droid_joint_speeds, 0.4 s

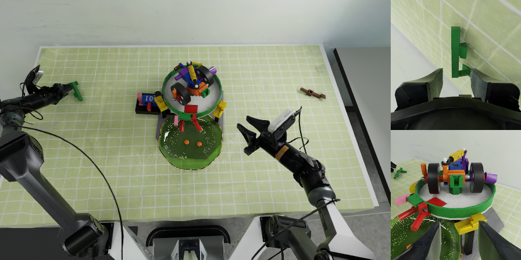R joints -12 65 -24 -75 -51 51, 299 -184 230, 76 61 -24, 63 -78 1, 33. L joints 37 143 -109 -70 54 50, 554 481 51, 72 -41 -56, -12 72 -68, 38. Camera -3 1 868, 41 -4 -91, -4 -100 3

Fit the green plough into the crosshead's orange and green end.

[0.00, 0.00, 0.00, 0.00, 0.00, 0.00, 0.67, -0.05, 0.08, -0.09, 0.00, -0.03, -0.04, 0.62]
